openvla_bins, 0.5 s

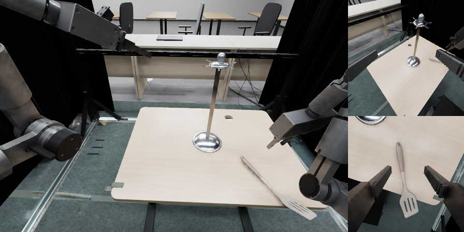R 367 101 591, -7 62 78, 96 -17 23, 53. L -100 -170 426, 61 5 79, 70 43 -57, 92. Base. Head 0 38. Camera 612, 1 -80 -61

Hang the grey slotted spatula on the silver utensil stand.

128 128 128 128 128 128 145 128 128 128 128 128 128 255 145 137 128 128 128
